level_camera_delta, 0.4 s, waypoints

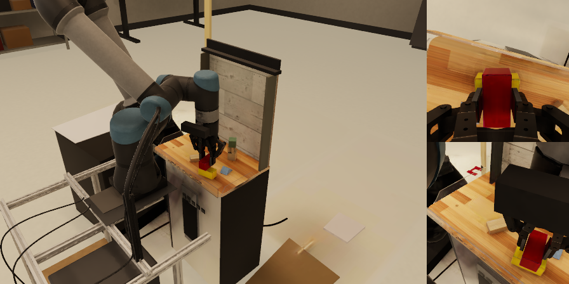R -19 643 954, 0 100 0, -83 0 55, 30. Camera 713, 0 52 86, 100 0 0

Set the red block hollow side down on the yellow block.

R499509500500500500475
